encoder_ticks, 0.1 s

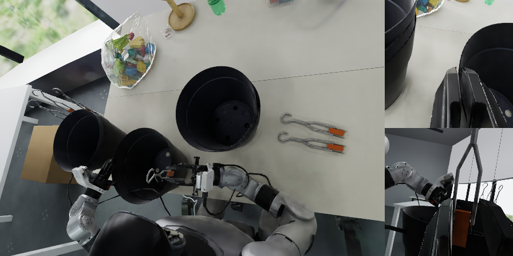R joints -32 -19 65 -2 32 -41 25, 147 117 198, -6 84 54, 98 -4 17, 24. L joints 35 40 81 -27 -59 61 -43, 167 363 173, 92 -5 -38, 2 -98 18, 3. Camera 155 -204 718, 20 46 -87, 13 -89 -44
1687,1827,2785,2029,2417,1586,2329,24,2445,2502,2968,1741,1379,2746,1558,3

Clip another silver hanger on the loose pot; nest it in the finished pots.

1696,1836,2797,2069,2412,1573,2339,0,2445,2502,2968,1741,1379,2746,1558,0
